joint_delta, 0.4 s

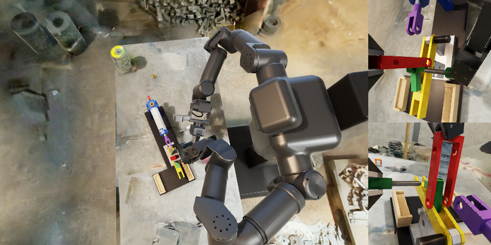R joints -17 -57 57 -124 -111 16 -11, 289 0 128, 26 86 -43, 15 -48 -87, 16. L joints 67 154 50 -141 -20 53 -60, 378 39 212, 53 -3 -85, -29 93 -21, 18. Camera 364 209 1220, -4 -31 -95, -99 12 0

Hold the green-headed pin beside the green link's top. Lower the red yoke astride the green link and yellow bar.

R500500500500500500500484 L504502495502497501504482
